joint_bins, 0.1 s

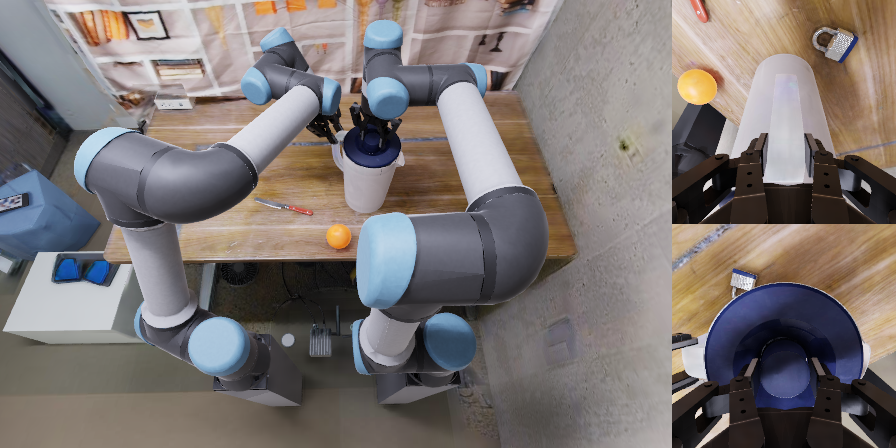R joints -180 -87 95 -99 -90 30, 515 -113 294, 0 0 -100, -50 -86 0, 43. L joints -205 -68 83 -102 -124 -85, 571 -13 251, -27 -49 -83, 87 -49 0, 31. Camera -156 -15 1011, 49 1 -87, -2 -100 -2

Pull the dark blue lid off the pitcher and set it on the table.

128 128 128 128 128 128 7 128 128 128 128 128 128 0
